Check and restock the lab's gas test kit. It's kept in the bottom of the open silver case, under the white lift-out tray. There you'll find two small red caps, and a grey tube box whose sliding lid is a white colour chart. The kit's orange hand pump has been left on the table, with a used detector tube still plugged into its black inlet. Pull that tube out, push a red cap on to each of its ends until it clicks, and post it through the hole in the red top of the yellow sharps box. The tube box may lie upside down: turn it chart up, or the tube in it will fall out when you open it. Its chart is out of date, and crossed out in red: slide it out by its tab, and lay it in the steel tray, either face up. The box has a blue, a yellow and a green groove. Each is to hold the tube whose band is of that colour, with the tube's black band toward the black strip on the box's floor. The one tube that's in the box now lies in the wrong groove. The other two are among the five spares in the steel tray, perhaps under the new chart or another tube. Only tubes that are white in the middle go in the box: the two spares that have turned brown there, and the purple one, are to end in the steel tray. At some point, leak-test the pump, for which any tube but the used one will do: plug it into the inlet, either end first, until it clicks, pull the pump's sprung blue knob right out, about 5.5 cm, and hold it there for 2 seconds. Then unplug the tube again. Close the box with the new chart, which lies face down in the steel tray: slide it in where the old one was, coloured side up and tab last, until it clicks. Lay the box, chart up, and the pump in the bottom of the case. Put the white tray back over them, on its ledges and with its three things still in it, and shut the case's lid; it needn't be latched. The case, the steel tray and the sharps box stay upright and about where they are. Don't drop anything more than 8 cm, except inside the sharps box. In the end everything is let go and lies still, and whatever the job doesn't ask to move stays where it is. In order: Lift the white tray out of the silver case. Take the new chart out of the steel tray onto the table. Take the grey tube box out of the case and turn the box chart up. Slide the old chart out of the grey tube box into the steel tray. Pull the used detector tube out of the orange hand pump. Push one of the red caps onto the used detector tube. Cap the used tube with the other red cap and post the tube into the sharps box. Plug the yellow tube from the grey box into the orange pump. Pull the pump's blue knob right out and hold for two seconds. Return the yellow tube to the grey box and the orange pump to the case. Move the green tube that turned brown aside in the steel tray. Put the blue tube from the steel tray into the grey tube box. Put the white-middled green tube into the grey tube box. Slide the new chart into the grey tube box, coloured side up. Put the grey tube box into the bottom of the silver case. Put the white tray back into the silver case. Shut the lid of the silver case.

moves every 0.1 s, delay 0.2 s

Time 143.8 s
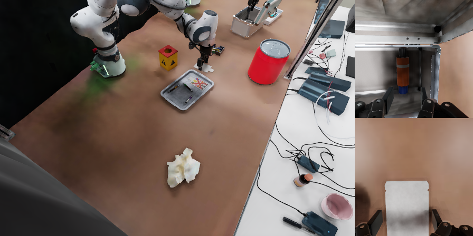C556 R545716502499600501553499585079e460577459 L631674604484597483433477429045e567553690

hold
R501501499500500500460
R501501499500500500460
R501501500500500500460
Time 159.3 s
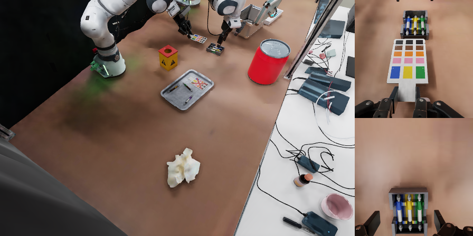C556 R576701542488599507449499414085e477597499 L526705574558574467448502414028e531565658

L499501499
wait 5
R501506500 L502503497
R502513498 L504505495
R504522497 L507509492499501501490
R505524497 L508511491
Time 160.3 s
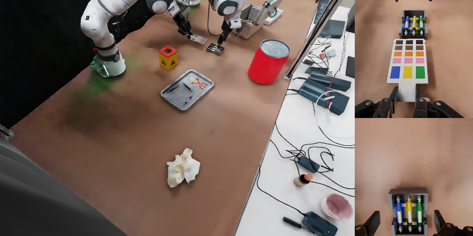C556 R576703542487599507449499414085e477599499 L526706573558574466448502415028e532566657

R503520499 L508510492
R501515500 L506507493
R499511500 L502503496
R499511500
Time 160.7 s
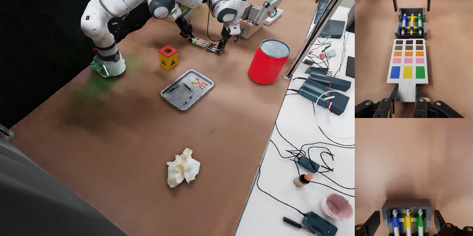C556 R577712541487599507449499414085e479604500 L529710569557574465447501415028e533569655

R500507500
R500503500
R501499499500500499460
R500499499500500500460
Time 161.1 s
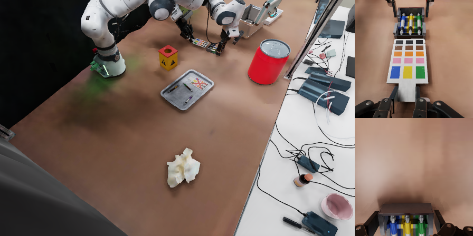C556 R577715541487599507449499414085e479605500 L529711569557574465447501415028e533569654

R499500499500500500460
R499500499500500500460
R499500499500500500460
R499500500500500500460
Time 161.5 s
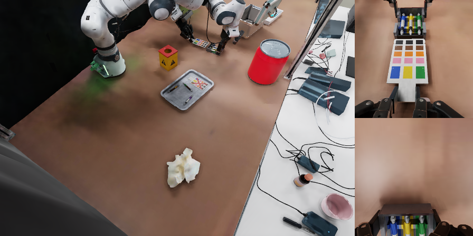C556 R577715541488599507449500414077e479605500 L529711569557574465447501415028e533569654

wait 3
L502499499
L504500497
L505500496
L505500495
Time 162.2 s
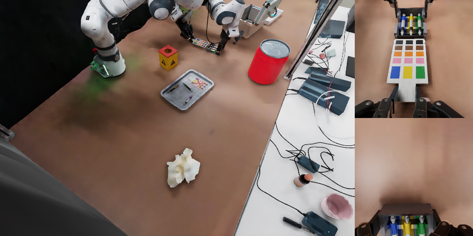C556 R577715541488599507449499414077e479605500 L530710569557574465447501415028e533569654

L505500495
L506501495
L506502495
L505502496
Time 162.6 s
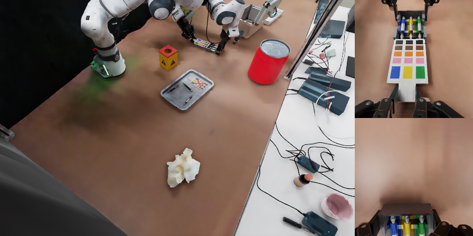C556 R577715541488599507449500414077e479605500 L532710567557574465447501415028e534569654

L502501497
hold
hold
hold
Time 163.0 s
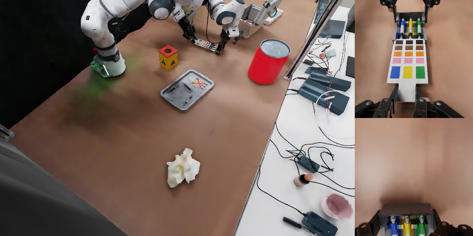C556 R577715541488599507449500414077e479605500 L534710566557574465447501415028e535570654

L507501495
L514500490
L523501485
L526501483
L526501482
L526501483
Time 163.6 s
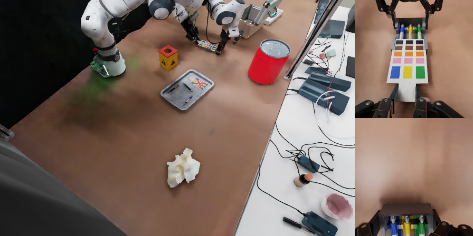C556 R577715541488599507449500414077e479605500 L542710561557574465447501415028e538571653

L521501486
L517501489
L512501492
L510501492
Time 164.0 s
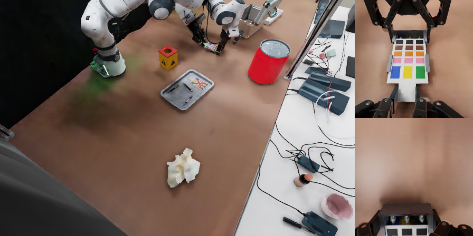C556 R577715541488599507449500414077e479605500 L551710556557575465447501415028e542573651

L510500493
L509500494
L506500497
R499500502 L505500498
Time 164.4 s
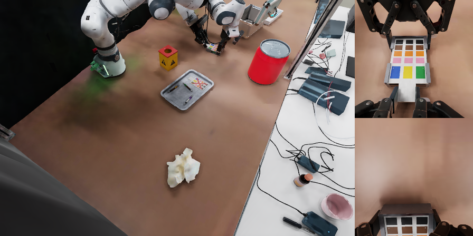C556 R577715541488599506449499414077e479605500 L555710553557575465447500415028e543574651

R499500502 L505500498
R499500502 L504500498
R498500502 L504500498
R498500503 L504500499
R498500503 L504500499
R498500503 L504500499
R498500503 L504500499
R498500503 L504500499
R498500502 L504500499
R498500502 L504500499
R498500502 L504500499
R498500502 L504499499
R498500502 L504499499
R498500502501500501514 L504500499500499499540
R498500502501500501510 L504500499500499499540
R498492503501500501510 L504500499500499499540
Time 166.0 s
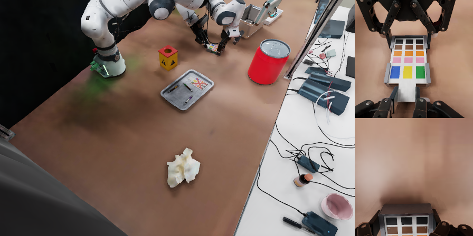C556 R578715541488599506449500414077e479605500 L555711553557575465447500415028e543575650

R502483500500500499506 L498501500500500501540
R501466497 L498500500500500500540
R499455497 L499500501500500500534
R485456478500499499500 L499500501500500500526
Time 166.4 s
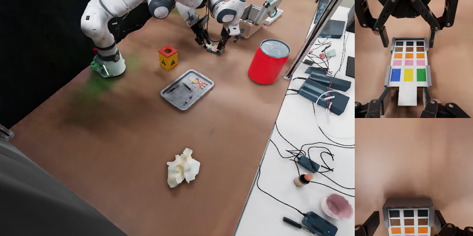C556 R577708542488599507449500414087e477599498 L556711552557574465448501415062e544575650

R471465460499498498500 L499500500500500500517
R461473448500498497500 L501500499502500504508
R463472450500497496500 L503500498505500508500
R464471454499497496500 L508501495511500517500
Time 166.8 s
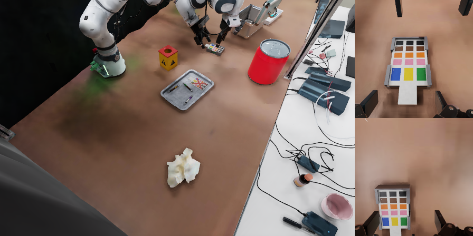C556 R568692528490599505452499413087e468581492 L555711553556575466448501415087e546575651

R464472453499497497500 L511501494515500523500
R464471452500497497500 L511503492517500528500
R465471452500497497500 L509505492517501529500
R465471453499497496500 L504504492516501525500
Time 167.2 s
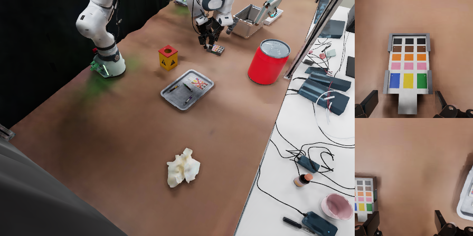C556 R553679508493600503456500410087e451561485 L560711551531593482448500414087e557577652

R465471454499497496500 L505501493513501521500
R467473456499497497500 L500503495508501512500
R469475458499497497500 L499506497504500506500
R479483472500498498500 L498505499
